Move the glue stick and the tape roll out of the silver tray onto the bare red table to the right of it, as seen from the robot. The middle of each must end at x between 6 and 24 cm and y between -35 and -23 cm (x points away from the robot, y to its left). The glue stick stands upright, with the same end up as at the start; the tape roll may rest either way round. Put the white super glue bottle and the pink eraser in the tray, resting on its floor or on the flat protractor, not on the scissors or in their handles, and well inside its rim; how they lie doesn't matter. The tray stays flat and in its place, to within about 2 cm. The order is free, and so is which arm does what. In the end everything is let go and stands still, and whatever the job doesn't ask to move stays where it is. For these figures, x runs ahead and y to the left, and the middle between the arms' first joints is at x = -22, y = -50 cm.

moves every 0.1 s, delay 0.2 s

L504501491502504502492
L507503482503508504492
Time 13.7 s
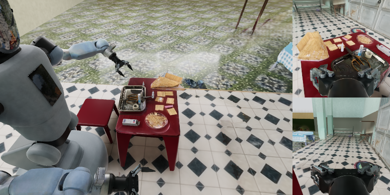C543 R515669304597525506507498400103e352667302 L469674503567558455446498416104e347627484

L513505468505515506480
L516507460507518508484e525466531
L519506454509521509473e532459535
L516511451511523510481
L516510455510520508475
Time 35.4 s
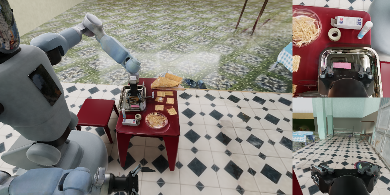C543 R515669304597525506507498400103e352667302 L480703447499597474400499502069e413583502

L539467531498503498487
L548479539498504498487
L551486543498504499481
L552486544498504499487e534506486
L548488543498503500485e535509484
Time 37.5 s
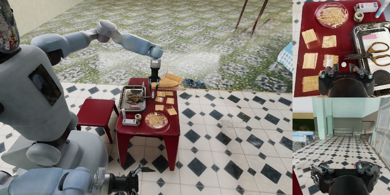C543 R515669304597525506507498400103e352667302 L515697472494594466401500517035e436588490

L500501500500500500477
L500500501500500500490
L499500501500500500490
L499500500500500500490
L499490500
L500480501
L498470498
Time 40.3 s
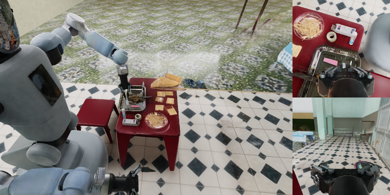C543 R515669304597525506507498400103e352667302 L466695448508594466403500478011e385584507

L499503500500499500528
L499501500500500500522
L499501500500500500507
hold
hold
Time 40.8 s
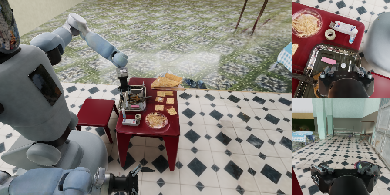C543 R515669304597525506507498400103e352667302 L467697448508594467403500477037e386584507

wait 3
L499491503
L498482506
L502468511
L502460514
L507459517500500499522
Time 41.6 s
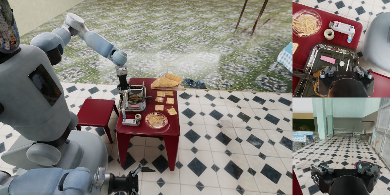C543 R515669304597525506507498400103e352667302 L464692451506594466403499477037e382584506

L509461518500500499522
L510470516501499498525
L509478513501499498515
L505488506500500499508e499495500
L504495503e501494500
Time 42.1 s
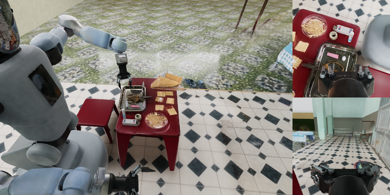C543 R515669304597525506507498400103e352667302 L466675458507594467403499478067e375585506

hold
hold
L502499500
L502499500
hold
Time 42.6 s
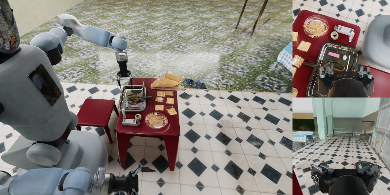C543 R515669304597525506507498400103e352667302 L467674459508594467403500477069e374584506

hold
hold
hold
hold
hold
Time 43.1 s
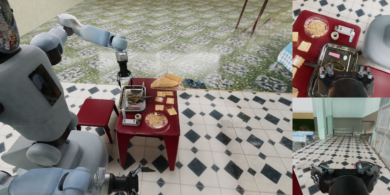C543 R515669304597525506507498400103e352667302 L467674459508594467403500477069e375584506

hold
hold
hold
hold
hold
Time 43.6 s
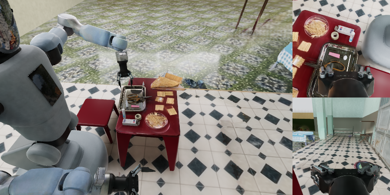C543 R515669304597525506507498400103e352667302 L467674459508594467403500477069e375584506

done
